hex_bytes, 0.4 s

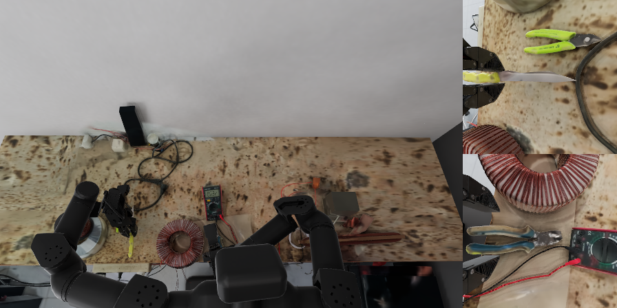R -29 1206 137, -5 97 22, 97 -1 25, 70. L -407 1202 212, 5 95 -31, 99 -2 11, 20. Camera 1257, 2 89 45, 100 -2 0

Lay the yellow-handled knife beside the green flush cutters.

8068028058018018065988A08009D683279784AFFF
